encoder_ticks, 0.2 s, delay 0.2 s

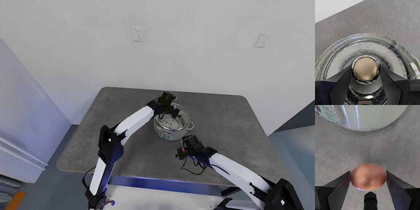R joints 37 78 44 -26 9 15, 277 -135 78, 46 15 -88, 32 -95 0, 58. L joints -37 122 117 -37 -1 0, 480 -44 204, 58 -41 -71, -58 -81 0, 45. Camera -60 17 828, 68 5 -73, 9 -100 2
2464,2931,2553,1751,2152,2215,58,1628,3439,3380,1623,2032,2052,45

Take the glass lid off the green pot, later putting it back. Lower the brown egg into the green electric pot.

2464,2928,2553,1748,2152,2215,51,1630,3431,3394,1642,2034,2053,38
